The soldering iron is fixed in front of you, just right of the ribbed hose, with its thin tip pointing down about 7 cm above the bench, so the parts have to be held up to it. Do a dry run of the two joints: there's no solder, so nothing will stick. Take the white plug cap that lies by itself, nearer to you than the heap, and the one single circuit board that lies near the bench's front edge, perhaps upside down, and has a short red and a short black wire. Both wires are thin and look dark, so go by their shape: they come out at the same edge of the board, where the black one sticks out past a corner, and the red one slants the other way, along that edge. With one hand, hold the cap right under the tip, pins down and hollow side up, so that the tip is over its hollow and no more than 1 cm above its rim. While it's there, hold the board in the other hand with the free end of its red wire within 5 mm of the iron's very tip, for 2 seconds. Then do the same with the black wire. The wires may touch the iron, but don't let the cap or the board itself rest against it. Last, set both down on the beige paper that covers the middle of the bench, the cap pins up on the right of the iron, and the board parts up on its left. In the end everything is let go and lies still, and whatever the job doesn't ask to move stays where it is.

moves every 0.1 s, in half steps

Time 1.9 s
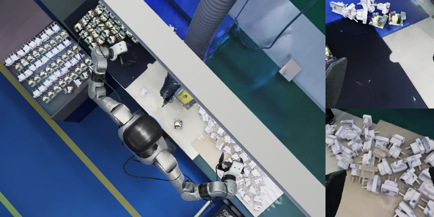C585 R580835221523558578595503470082e527822181 L461839345580558517525495403083e420828294

L505524483501510496492
L512550467501520490492
L515562459503524489491
L516556452504528490494e490518468
L516552443506530491500e485510466
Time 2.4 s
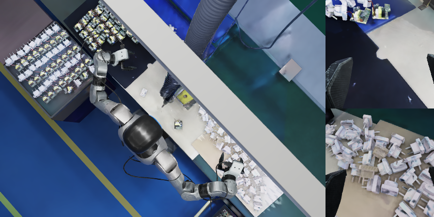C585 R580835221523558578595503470082e527822181 L463849338584554507512494401071e420833289

L519542443505530489500
L520530439507530487500
L516526429504530490500
L513522426503530491500e480494469
L512524428504532490500e480490475
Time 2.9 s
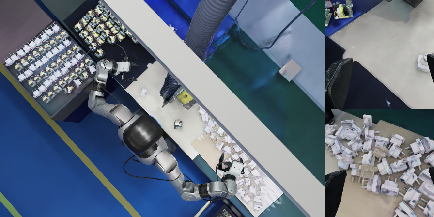C585 R580835221523558578595503470082e527822181 L465858322587548488488497401070e418835282

L509526431503530489500
L509528439503526486500
L504518459500516492500
L498520468500514494500e493490499
L495522470499514496500e490486504
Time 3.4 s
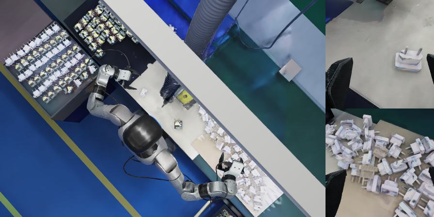C585 R580835221523558578595503470082e527822181 L466863313587544476473500404070e417836279

L497522469496514493500
L500516475497510492500
L500514480497508494500
L498512482499506496500e493488507
L498512482497506497500e490484510
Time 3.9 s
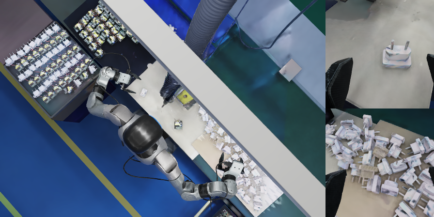C585 R580835221523558578595503470082e527822181 L466867308585542468465500407070e416835280

L500510483497506494500
L501510484497504494500
L500506489
L498504490e494490506
L498502493e494488509
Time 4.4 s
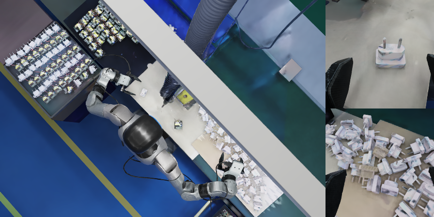C585 R580835221523558578595503470082e527822181 L465869306584540465461501408070e416833281

hold
hold
hold
hold
hold
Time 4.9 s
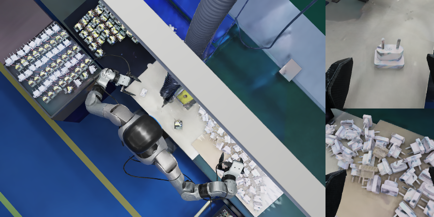C585 R580835221523558578595503470082e527822181 L465869305585539465462500407070e415833281

hold
hold
hold
L511518494500502500492
L521530487500502500492
L521534484500504500493
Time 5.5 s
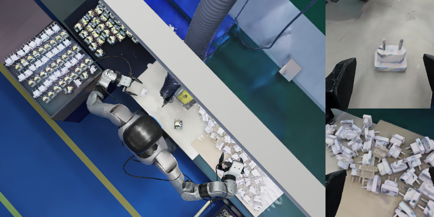C585 R580835221523558578595503470082e527822181 L467871305586538465462500407063e417834281

L517532483e509504508
L515528487e506500511
L515522487
L515516490
L510510493
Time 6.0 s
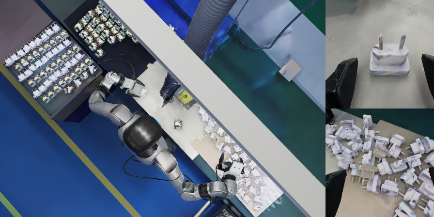C585 R580835221523558578595503470082e527822181 L471876302585538464462500408060e418835283

L510512493
L513512493
L514512491e503498508
L513512490e503498508
L510508493
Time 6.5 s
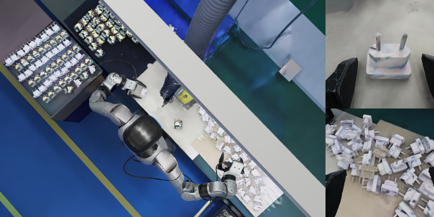C585 R580835221523558578595503470082e527822181 L473878301585539464461500408060e419836284

L508502497
L504502499
L503500497
L503500497
L503500497
L503500497
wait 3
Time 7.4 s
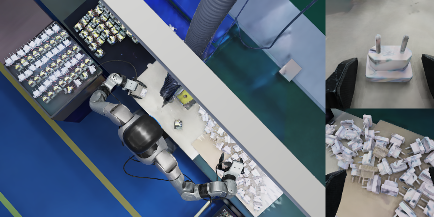C585 R580835221523558578595503470082e527822181 L473879301585539464461500408060e419836284

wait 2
R500500500500500500492 L500500500501500501492
R500500500500500500492 L500500500501500501492
R500500500500500500491 L500500500499500501484
R500500500500500500495 L497502500499500501484
L497502500499500501484
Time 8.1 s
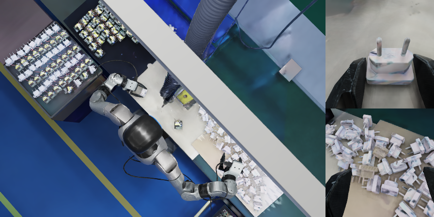C585 R580835221523558578595503470071e527822181 L474879301585539464461500408043e419836284

L499500501500500500484
L499500501500500500492
L499500501500500500492
R490510513497486492500 L499482501501502501492
R482520524494472486500 L499464501504504501490
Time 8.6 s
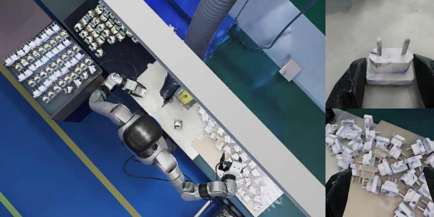C585 R579835223521558579597501474071e527822181 L472878300583541463459499409043e419835284

R474528533491460480500 L503460497511512497490
R472530534490458479500e497494494 L506466500518516495490
R472532534491458478500e498490493 L501478499523520497490
R471530539494458480500 L499484496524524498490
R472526540495458479500 L499488496524524498490
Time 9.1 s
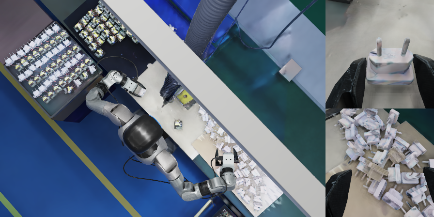C585 R573842230505561579599485505071e527822181 L472873300578545458448510415043e416830286

R474528536493458479500 L499488496524524498490
R472532532491458478500e511492505 L499488496527526498490
R472532532491458480500e513488504 L499488496527526498490
R471528533494458480500 L497488494525526497490
R471526536495458482500 L499488496524524498490
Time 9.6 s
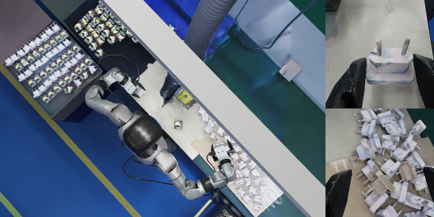C585 R568847237490566574588471537071e530821183 L471871298570553453434523429043e416828288

R471526530494458480500 L499488496524524498490
R469526526494458480500e519490512 L499488496525526500490
R471522525494458480500e519484510 L497490497524526498490e500482514
R471518525495458482500 L499490499524524498490
R468514527498458482500 L500490497524524498490
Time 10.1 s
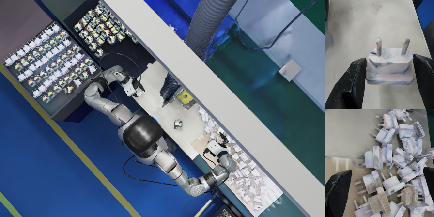C585 R562852243478571566567461564071e534820187 L470869298560563450422533447043e416825291

R469516520495458482500 L499490496524524498490
R469514520495456482500e520488517 L497490503527524498490
R471510519497456483500e523482517 L499492507525524500490
R469510515497456483500 L500494514527522501490
R468508516498458484500 L500494520527522501490
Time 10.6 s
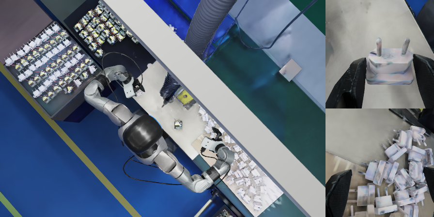C585 R556854247468577555537456582071e538818191 L469868299551572453414539467043e416823293

R471508516497458483500 L501500540528518505490
R469508517497456483500e520486522 L501506557530514509490
R469506517497456483500e520482522 L499510552530508512490
R469508512496456485500 L495512537529508514490
R468510513497458486500 L498510523530506512490
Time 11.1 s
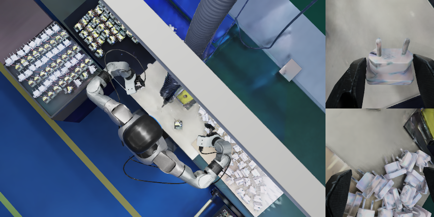C585 R550854251463582543506455589071e542817196 L468870307541583463409537482043e419823296

R468508513497456483500 L503504517533506509490
R469508512497456483500e516486524 L504500510533506509490
R469508512498456482500e516482524 L506500508533506509490
R468510508497456483500 L507498504534506508490
R465512508496456485500 L506500503534506508490
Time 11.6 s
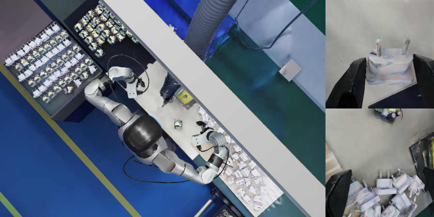C585 R544856253463588529471459586071e545815201 L468872308531593480405531494043e417822294

R466508509497456483500 L504498501534506508490
R468508508495456482500e512488528 L504498501534506508490
R469508506495456482500e513482529 L503500500534506508490
R468510505494456483500 L503500500533506509490e493500490
R466514501496456485500 L501500499534504511490e496498493
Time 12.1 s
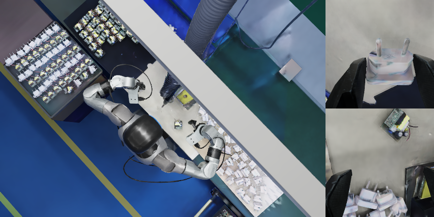C585 R536858255468594513436468570071e547813207 L468872306523597503403522506043e415824290

R466512503496456485500 L501502493533506512490
R470508505497456483500e509488534 L503502491533506509490
R469508506495456482500e511482538 L501502493533506509490
R468510502495456482500 L503500494533506509490
R466514501494456483500 L501500493533506509490e507518493
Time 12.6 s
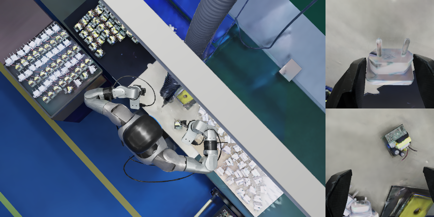C585 R529860255478598501413480546071e549812215 L468873304515596524402512514043e415828287

R468510505494456483500 L501502493533506509490e508520491
R472508506495456482500e504486548 L501504490531506511490
R482506505497472489500e503476534 L506500494520506505490
R483508500497476489500 L504504496516506504490
R480510500496476490500 L501508496514504503490
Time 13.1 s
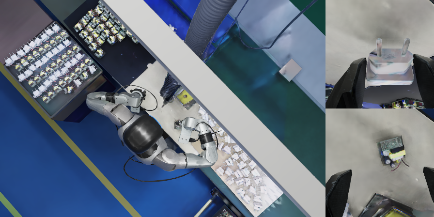C585 R524861256488599495403490522071e549810222 L468875303510591539402503519043e417832285

R480506503497472489500 L503510494514504503490
R490502504498482493500e500478528 L503506497511504503490
R490502504500484492500e500472528 L503506497506502503490
R489504503498482490500 L503508497
R482508502497478492500 L504510499e500498503
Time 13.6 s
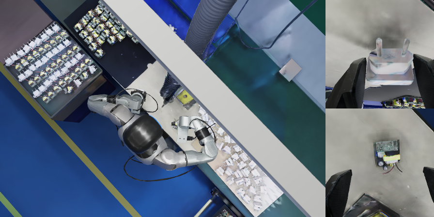C585 R520862256495600492400496507071e549808228 L467877303507590544402499519043e417834283

R485504504497478492500 L504510499e500498503
R493502504498486493500e496484524 L504506499
R499500504500492494500e499482516 L506502497
L506498497
L506498497
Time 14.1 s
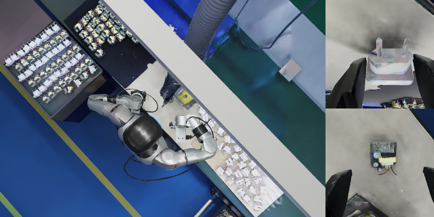C585 R519863256499600491400499500071e548806232 L467879303507590544402498519043e418834284

L506498497
R501498504 L506498497
L506498497
L503498497
hold
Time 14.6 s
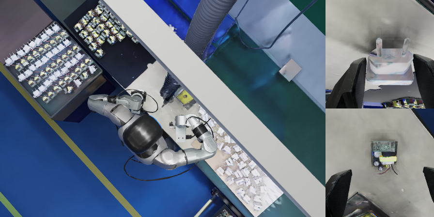C585 R519863257500600491400500499071e548806232 L468879302508589544402499520043e418834284

hold
hold
hold
R500500500500500500492 L500500500500500500528
R500500500500500500492 L500500500500500500528
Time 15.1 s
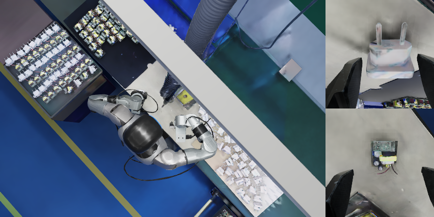C585 R519863257500600491400500499066e548806232 L468878302508589544402499520059e418834283

R500500500500500500493 L500500500500500500518
hold
hold
hold
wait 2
L499480496484500502500
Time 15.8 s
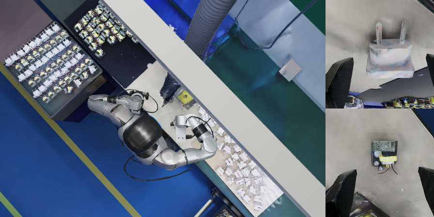C585 R519863257500600491400500499061e548806232 L468878303508590544402499520069e418833285

L498460493469500506500
L500462489456500508500
L501474487451498508500
Re501482504 L498486490449498509500e514436561
Re500480506 L499490496451496508500e516432558
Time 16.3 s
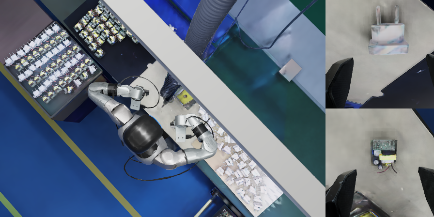C585 R519862257500600491400500499061e548805233 L468871303503598517402499522069e420824297

L499492496451494508500
R499502496 L503496491448494508500
R501514499 L503494497451496508500
R500528500 L499496499452498509500e530480529
R503538500 L496498501451498511500e533486529
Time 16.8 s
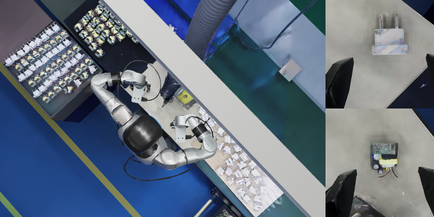C585 R519866256499600491400499500061e548806233 L469870303496598483402500521069e426818304

R503538503 L496500501451498511500
R504538501 L499504499449496509500
R503538503501496499500 L497502503452496509500
R504538501 L500500506453496508500
R504538501 L497502506452496509500
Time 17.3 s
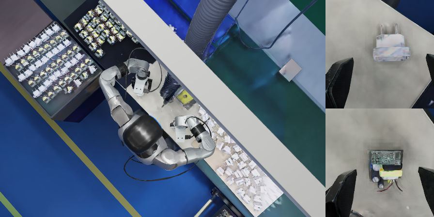C585 R519873256499600491400499499061e547812233 L469871304491588453402501521069e435819309

R504530501 L494516497461496509500
R501522501 L490524493472494506500
R501514501 L493522493483494503500
R500512500 L503514500493496499500
R499510499 L507510504
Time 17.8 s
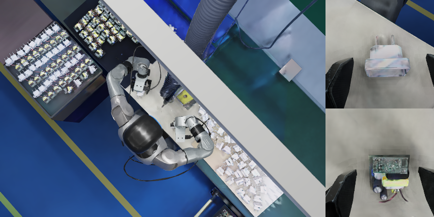C585 R520879256500600492400500499061e546815232 L467876301485575435402499521069e444821312

R499508499 L509510506499496496500
R499508499 L506510506e520496505
R497508500 L507510504e521494507
R497506500 L504508504499496499500
L504506504
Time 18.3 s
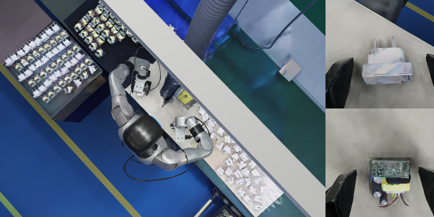C585 R520880256500600492400500499061e546816232 L467879300485574434403499522069e446822312

L510500510
L510496510503494497500
L510494510503496497500
L509496511
L509496511
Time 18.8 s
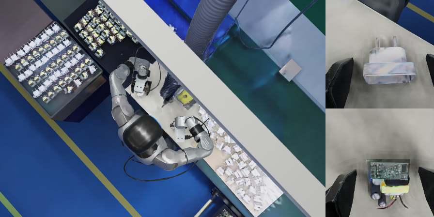C585 R519880256500600491400500498061e546816232 L467879300485573434402500521069e447822312

L510496510
L509496506
L504498504
hold
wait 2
L500500500500500500492
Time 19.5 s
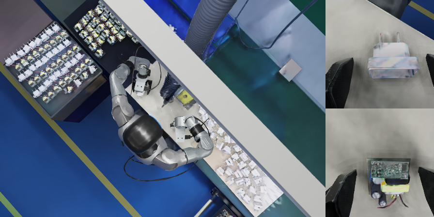C585 R520880256500600491400500498061e546816233 L468879301487574434402501520067e447822312

L500500500500500500492
L500500500500500500484
L500500500500500500484
L500500500500500500484
L500500500500500500484
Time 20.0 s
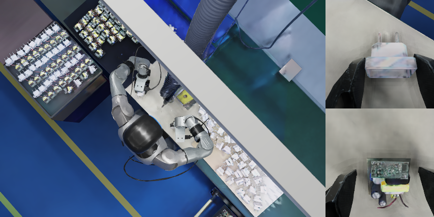C585 R520880256500600491400500498061e546816233 L468879301487574434402501520044e447822312

L500500500500500500484
L500500500500500500484
L501500499500500500492
L500500500500500500492
L501470499501496501492
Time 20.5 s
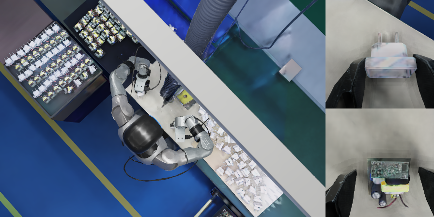C585 R520880256500600491400500498061e546816233 L468878301487574434402500519043e446821312

L501440499503492503490
L504436487506482511490
L504452476507472518490
L504466473512464522490
L504472473512464522490
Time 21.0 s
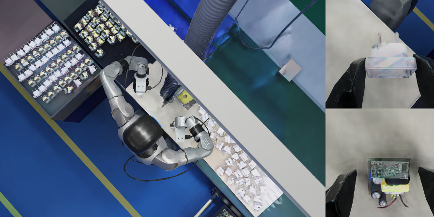C585 R520880256500600491400500498061e546816233 L468867300491578438400491503043e438809313

L505482469509462520490
L508488463507460515490
L515498453500456506490
L519506446494456497490
L519514440491456492490
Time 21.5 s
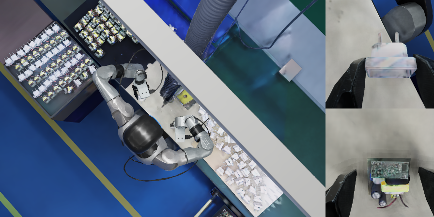C585 R520880256500600491400500498061e546816233 L471865291508580440407485467043e431802310

L519516440490456490490
L519518440491456489490
L520518439491456489490
L517516439490458487490
L516516438489458489490
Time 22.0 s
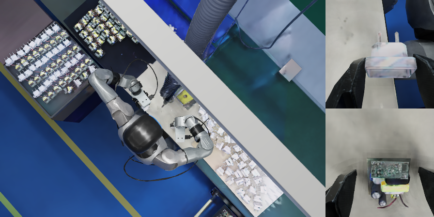C585 R520880256500600491400500498061e546816233 L476869279535574443422490439043e428801307

L519516437490458490490
L522516437491456489490
L542512448498462490490
L556510462504470493490
L550506474506478497490
